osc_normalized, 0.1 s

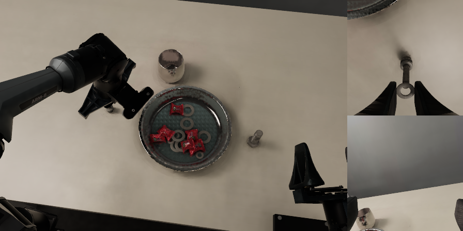R 180 -257 249, 98 20 4, 20 -93 -31, 100. L 310 178 94, 14 19 -97, -86 50 -3, 18. Camera -13 -19 741, 42 6 -91, 13 -99 0

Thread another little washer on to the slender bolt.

[0.000, 0.000, 0.000, 0.000, 0.000, 0.000, -1.00, 0.000, 0.000, 0.000, 0.000, 0.000, 0.000, 0.76]
